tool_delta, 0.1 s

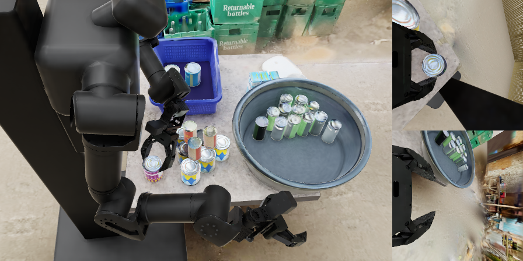R 309 1016 409, 76 57 32, 38 1 -92, 95. L -168 1162 662, -40 76 -51, -79 0 61, 72. Camera 1222, 0 81 58, 100 0 0

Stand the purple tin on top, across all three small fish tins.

L501500499501500499487
